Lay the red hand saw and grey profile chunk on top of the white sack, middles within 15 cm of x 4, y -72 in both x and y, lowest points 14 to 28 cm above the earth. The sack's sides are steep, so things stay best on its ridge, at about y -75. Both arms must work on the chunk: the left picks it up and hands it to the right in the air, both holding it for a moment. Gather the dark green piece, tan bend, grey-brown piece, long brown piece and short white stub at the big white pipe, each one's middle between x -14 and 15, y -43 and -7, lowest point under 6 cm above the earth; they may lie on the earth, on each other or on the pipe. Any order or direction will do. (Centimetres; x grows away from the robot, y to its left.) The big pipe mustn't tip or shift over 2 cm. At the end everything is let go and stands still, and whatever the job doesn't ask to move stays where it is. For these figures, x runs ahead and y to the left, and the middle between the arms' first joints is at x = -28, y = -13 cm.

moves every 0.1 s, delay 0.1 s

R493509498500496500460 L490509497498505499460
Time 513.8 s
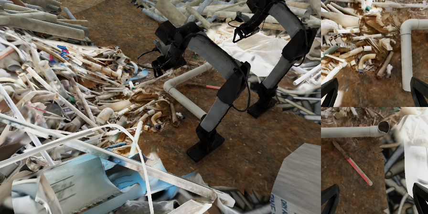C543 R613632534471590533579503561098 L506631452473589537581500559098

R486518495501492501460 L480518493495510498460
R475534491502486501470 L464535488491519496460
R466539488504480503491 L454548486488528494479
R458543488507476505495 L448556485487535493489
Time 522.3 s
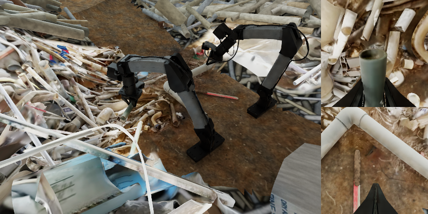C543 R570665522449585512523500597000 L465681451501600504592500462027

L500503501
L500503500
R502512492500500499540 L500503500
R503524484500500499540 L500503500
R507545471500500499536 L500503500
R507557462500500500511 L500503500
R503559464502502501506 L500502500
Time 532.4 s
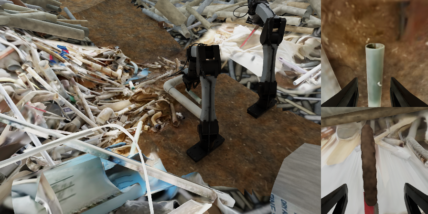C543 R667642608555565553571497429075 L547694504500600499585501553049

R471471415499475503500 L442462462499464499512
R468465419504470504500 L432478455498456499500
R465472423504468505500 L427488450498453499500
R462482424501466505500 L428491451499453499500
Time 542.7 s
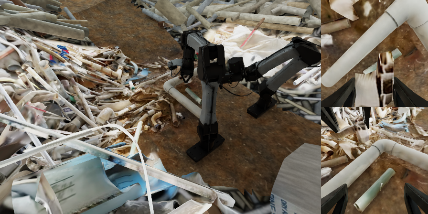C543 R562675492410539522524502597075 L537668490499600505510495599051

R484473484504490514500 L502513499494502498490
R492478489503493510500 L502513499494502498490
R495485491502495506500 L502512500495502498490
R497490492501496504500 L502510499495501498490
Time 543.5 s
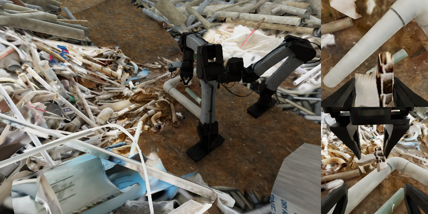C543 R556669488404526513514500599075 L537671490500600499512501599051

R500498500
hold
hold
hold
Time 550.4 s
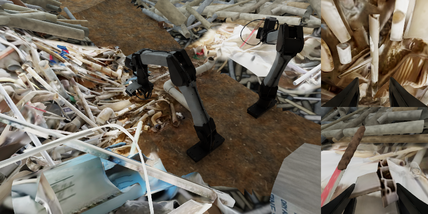C543 R674646589539525589592499460053 L479687476501600500432500573041

R507505496
R506506496
R506507496
R506506496499502500520
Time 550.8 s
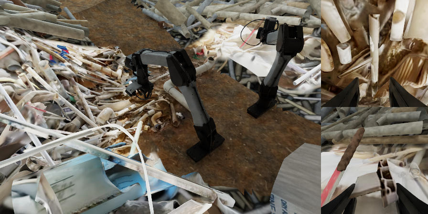C543 R675647589539524589591500459053 L479687476501600500432500573041

R504503498499501500520
R502501499500501500518
hold
hold
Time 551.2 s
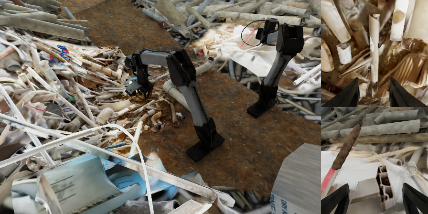C543 R676647588541524588591500458071 L479687476501600500432500573041

R499502500
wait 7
R497493492 L500513501
R493485484 L500525501
R487477473498499501500 L500537501
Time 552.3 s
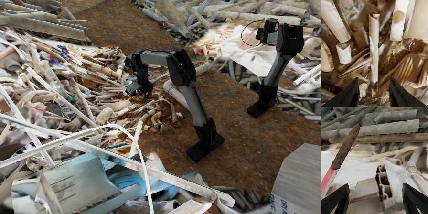C543 R676648587541526587590499457071 L479688476500600501432500573041

R482468465498498501500 L501545500
R471470456490493503500 L499541502
R463481448481489506500 L497534504
R456490440472485508500 L496525505502500503500
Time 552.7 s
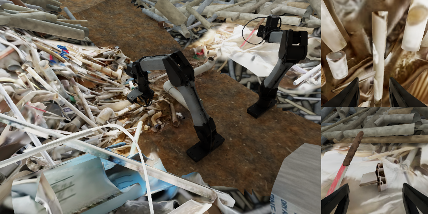C543 R671639577539529588591499460071 L480700475503600498432503573041

R449492434467483509500 L497521504502500503500
R449500433465482510500 L499514502
R452508433464483510500 L500510501
R463515441468486508500 L500507500
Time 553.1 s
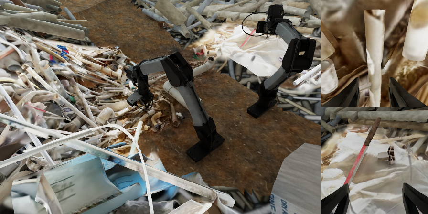C543 R657630562523551583597498474071 L479704476501600500432500573041

R469514448473489507500 L501506499
R480511463482492505500 L502506499
R487506476490495503500 L503506498
R493502486495497502500 L503504498
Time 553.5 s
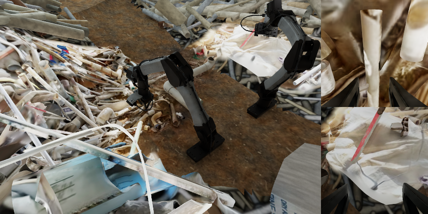C543 R650633550513570570599498484071 L479705476500600501432499573041

R494498491498497502500 L501503499
R494495493500497502500 L500501500499500500460
R494494495501497502500 L499499500499500500460
R495493496 L499499500499500500482
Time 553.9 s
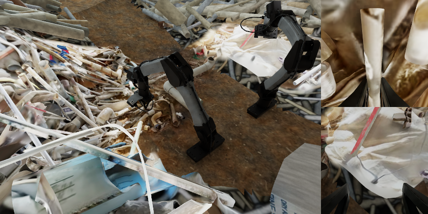C543 R649635548512573567599499485071 L479706476501600501432500573018

R497492497 L499499499499500500484
R498493499 L499499499499500500484
R499497500 L499499499499500500484
L495497495
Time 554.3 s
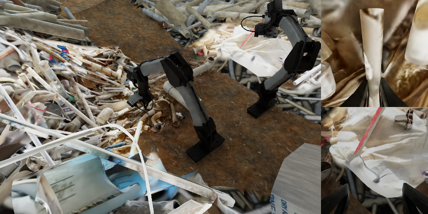C543 R648633547509572569599500486071 L479706476501600500432500573017

L491494491498500502490
L483491483498500503490
L476489475497500504490
L470488469497500504490
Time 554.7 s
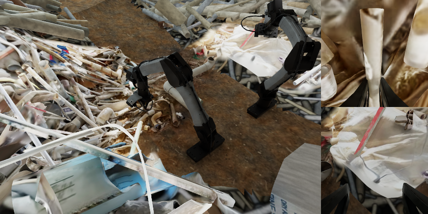C543 R648633547509572569599500486071 L476706473500600499431501573017

L469487467497501504490
L475479474498503503490
L482471480500503501490
L491457487501504500490
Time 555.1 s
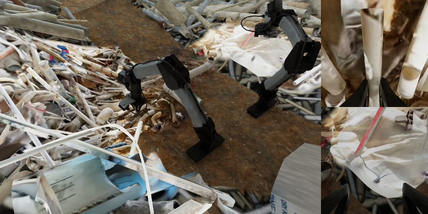C543 R648633547509572569599500486071 L468703464497600496430501571017

L498446490502503498490
L503445492503503498490
L505446493503502498490
L508460494503502498490
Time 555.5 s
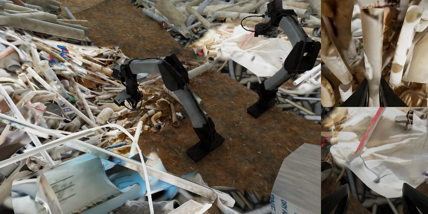C543 R648633547509572569599500486071 L465692462498600496431502572017

L507470496503502499490
L507478497504501500490
L504480499504501501490
L502480500505501502490
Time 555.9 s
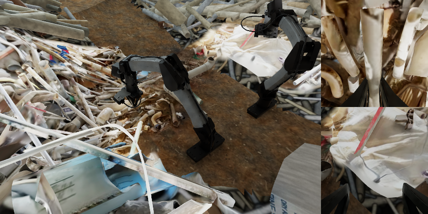C543 R648634547509572569599500486071 L466689461501600495431505573017

L502480500505501502490
L501482500504501502490
L501489500
L501498501
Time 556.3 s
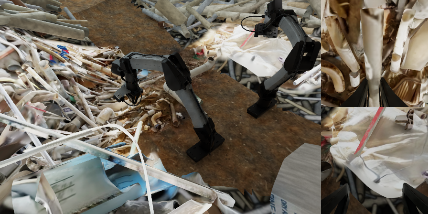C543 R648633547509572569599500486071 L466683461499600498432500573017

L501503501
L500504501
L499504501
L499504501
L499503501
L499503501
L499503501
L499503501
L499503501
L510502506500506500490
L521501512500513500490
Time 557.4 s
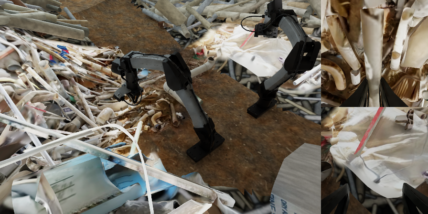C543 R648633547509572569599500486071 L467683461499600499432500574017

L540499520500523500490
L555492529501532501490
L564483537503540503490
L566479539505543504490
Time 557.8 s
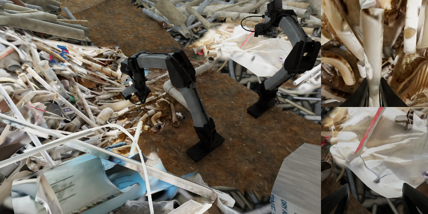C543 R648633547509572569599500486071 L480686466503600495451506587017

L568483538505544503490
L568488536504544502490
L569491536503544501490
L569492536503543501490
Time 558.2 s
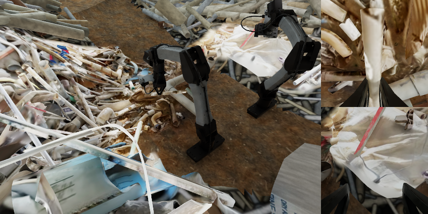C543 R648633547509572569599500486071 L503682479501600497495503600017

L570493536503541500490
L571494534503539500490
L571495534503537500490
L570496536503537500490
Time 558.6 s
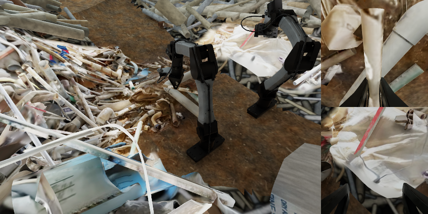C543 R648633547509572569599500486071 L527682490500600497539503592017

L569500538503537499490
L569507536500537499490
L560520528499532499490
L550530523499528499490
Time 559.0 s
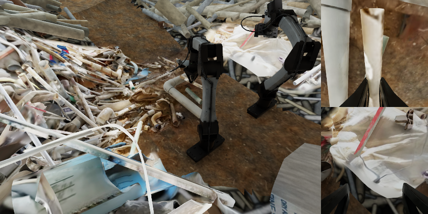C543 R648633547509572569599500486071 L553683504499600500574500567017

L531542513499517499490
L517549512501510499490
L506546509502504500490
L503542506503502500490
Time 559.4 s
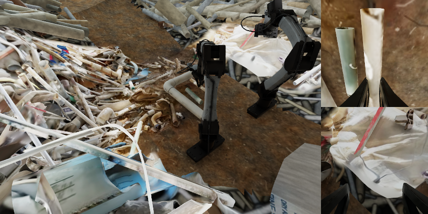C543 R648633547509572569599500486071 L561694506500600497583502555017

L502532507503501500490
L501525506504500500490
L501516506503500500490
L500511503
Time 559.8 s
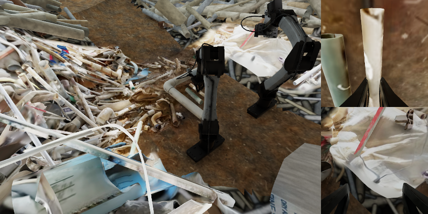C543 R648633547509572569599500486071 L561704507500600498584501555017

L500507502
L500506501
L501506500501500500529
L501506500500501500529
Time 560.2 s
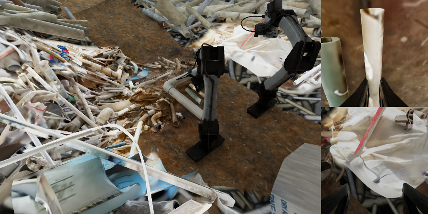C543 R648633547509572569599500486071 L561704508500600499584500555019

L501505499500500500523
L500504499
L500503498
L500501499
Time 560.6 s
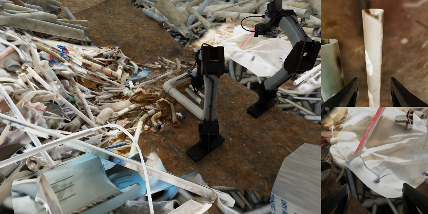C543 R648633547509572569599500486071 L561705508500600500584500555044

hold
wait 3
L500487500
L500474500
L498453498
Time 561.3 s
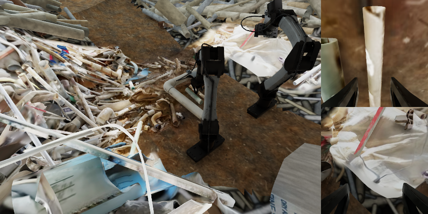C543 R648633547509572569599500486071 L561705507500600499584501555044

L495435497
L483431484501505500500
L472431472501510500500
L455448455501515500500
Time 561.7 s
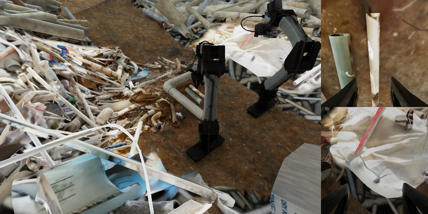C543 R648633547509572569599500486071 L560693507500600499585500553044

L443466445500518500500
L439483438498522500500
L439489443500525500500
L441492447502527500500
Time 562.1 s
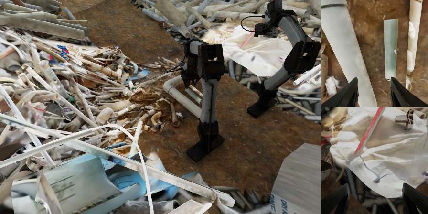C543 R648633547509572569599500486071 L541684490500600497591501542044

L441492450504528500500
L441493452505528501500
L441495453505529501500
L441498453505530502500
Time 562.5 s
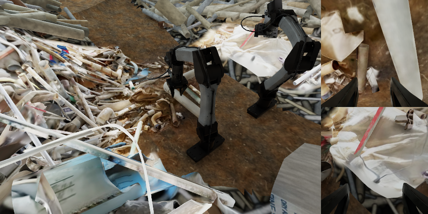C543 R648633547509572569599500486071 L519684470502600496598499521044

L441500453505530502500
L445500456505529502500
L449500460504528503500
L460498470504525503500
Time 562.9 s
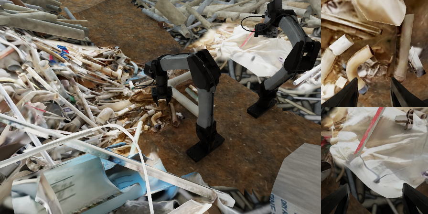C543 R648633547509572569599500486071 L501686455502600496600498504044

L470499478503521502500
L483499489502515501500
L491499497502510501500
L495497502502506502500
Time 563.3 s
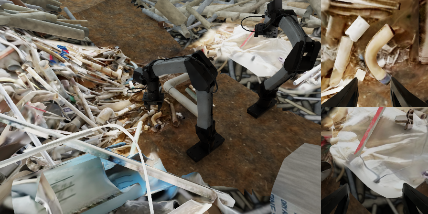C543 R648633547509572569599500486071 L493687447501600497599499487044

L496496502502504502500
L496496502502502501500
L497496502
L497496502
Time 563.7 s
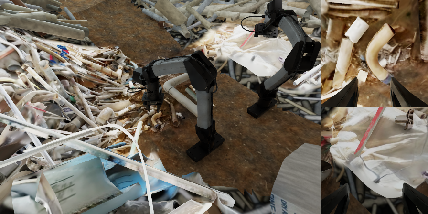C543 R648633547509572569599500486071 L492687447501600498598499483044

L497496502
L498496502
L499497501
L500498501
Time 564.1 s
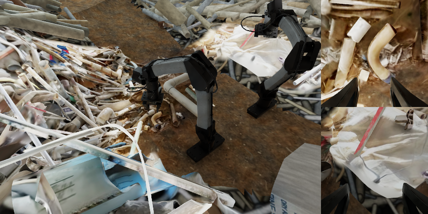C543 R648633547509572569599500486071 L491687447500600498598500483044

hold
hold
hold
L500511500500501501500
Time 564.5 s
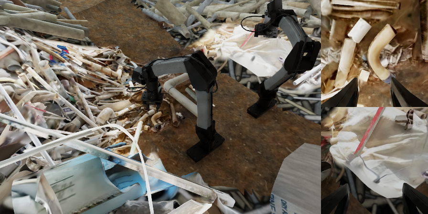C543 R648633547509572569599500486071 L491687448500600499598500483044

L500523500500502501500
L501536500
L502544499499503499500
L501542500
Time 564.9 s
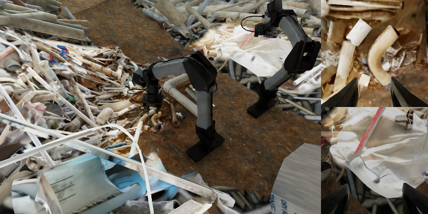C543 R648633547509572569599500486071 L491692448499600500598501482044

L500539501
L500531500
L500526500
L502519499
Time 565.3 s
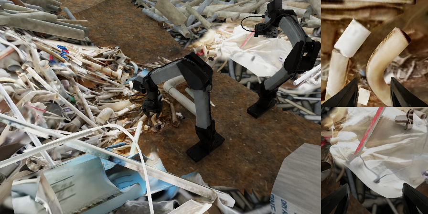C543 R648633547509572569599500486071 L491701448499600500598501480044

L503515498
L504512497
L506511496
L507511495498500497500
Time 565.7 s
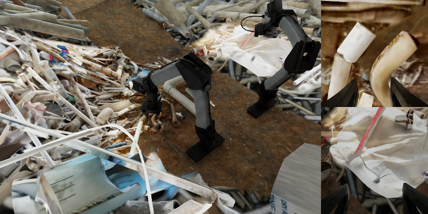C543 R648633547509572569599500486071 L490702449497600501598503480044

L508511495498500497500
L507509496498500498460
L504505498499500499460
L500502500500500500476
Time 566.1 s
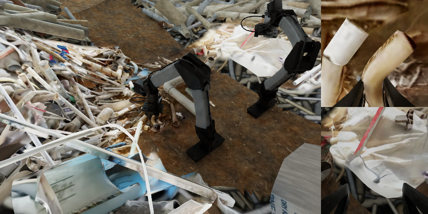C543 R648633547509572569599500486071 L491705448499600500598500480026

L500501500500500500476
L500501500500500500476
L500489500
L500477500
L500457500
L499438501
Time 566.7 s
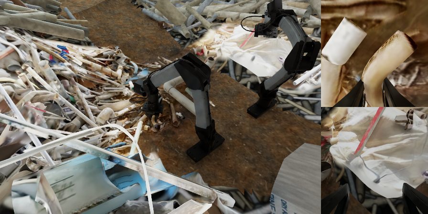C543 R648633547509572569599500486071 L492703447501600498598499480025

L499432501
L502437498
L508459494
L510476493498500497490
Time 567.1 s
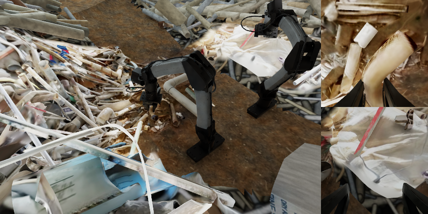C543 R648633547509572569599500486071 L489688449498600501598503480025

L509485494
L505486497
L502486499
L500486500
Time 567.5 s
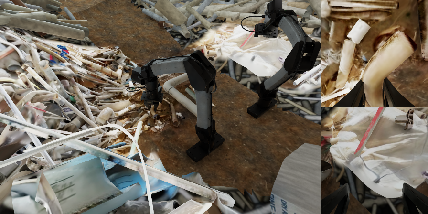C543 R648633547509572569599500486071 L491687448501600498598498480025

L500486500
L499489501
L500494500
hold
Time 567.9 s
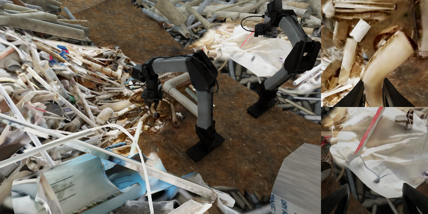C543 R648633547509572569599500486071 L491683448500600500598500480025

hold
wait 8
L511500507500498500490
L523499514500497500490
L543498525500494500490
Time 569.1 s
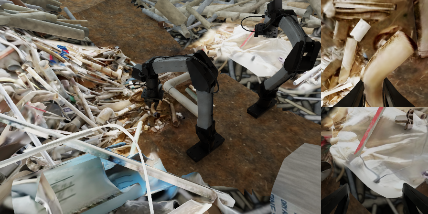C543 R648633547509572569599500486071 L492683448500600499598500481025

L559496533500492500490
L568494538500488501490
L571494539500485500490
L573496538499482500490
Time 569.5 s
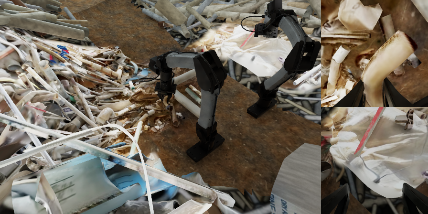C543 R648633547509572569599500486071 L513681463499600501598501482025

L574497536498481499490
L573498536498480499490
L570498538499480500490
L569502541498480500490
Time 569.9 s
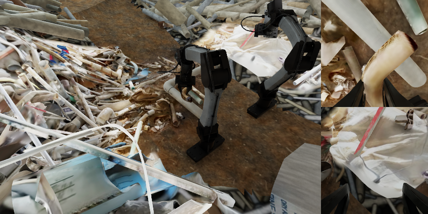C543 R648633547509572569599500486071 L539679476500600502600501490025

L569506540498481500490
L569508541498481500490
L569508540498482501490
L562517537498483501490
